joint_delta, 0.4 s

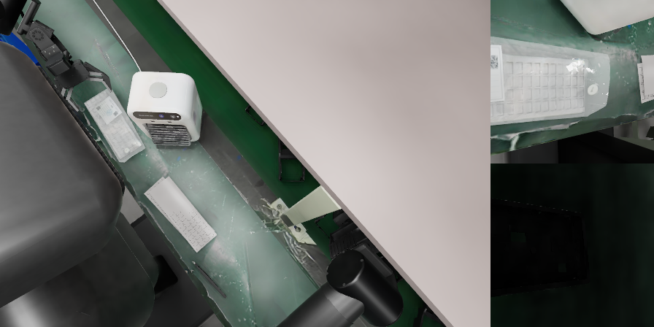R joints -3 -16 -1 -104 -39 70 -11, 471 -237 76, 55 18 -81, 4 -98 -19, 77. L joints 42 87 -28 -70 11 -55 -27, 93 460 77, -4 -62 -78, -100 6 1, 101. Camera 191 -128 841, 17 21 -96, 78 -63 0

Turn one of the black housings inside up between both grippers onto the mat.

R627430426430441436640468 L528489473441563496494499
